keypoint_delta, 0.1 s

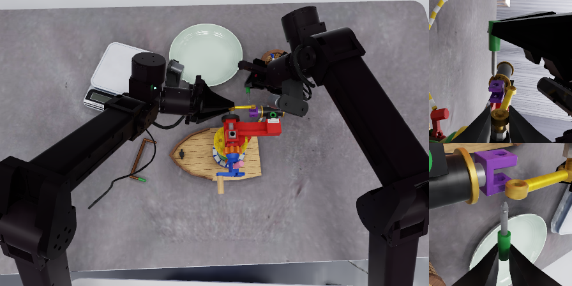R 80 614 348, -54 82 18, -84 -54 -3, 9. L 30 604 286, 98 21 0, 21 -98 5, 15. Camera 748, 0 95 32, 100 0 0

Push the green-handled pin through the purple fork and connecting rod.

R500500500492495500508505500 L498500505496518508501489510
